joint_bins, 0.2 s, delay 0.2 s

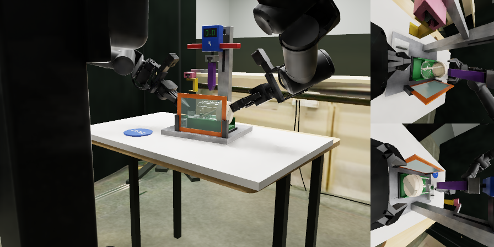R joints -20 -44 45 -72 -17 -20 67, 339 -146 105, -15 85 -50, 99 17 0, 99. L joints -1 42 -36 -104 9 16 -38, 331 74 86, 21 -77 -61, -96 -27 0, 0. Camera -553 -718 276, 73 65 -21, 67 -75 0

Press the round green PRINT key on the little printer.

128 128 128 129 128 128 128 235 127 126 127 133 127 125 128 0
